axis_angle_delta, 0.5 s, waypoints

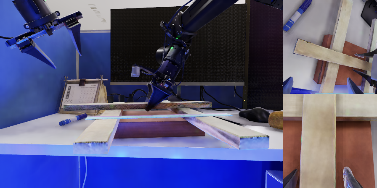R 458 -42 67, -3 51 -86, 100 6 -1, 57. L 399 174 200, 56 -29 -77, 28 -81 51, 68. Camera -24 -12 125, 100 -2 -5, -2 -100 0

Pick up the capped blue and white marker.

right position: -0.5 -1.8 3.4; rotation: 0.44 0.88 -0.20 1.1; gripper: 6.0
left position: 1.9 0.7 -2.0; rotation: -0.41 0.46 0.78 21.3; gripper: 6.8
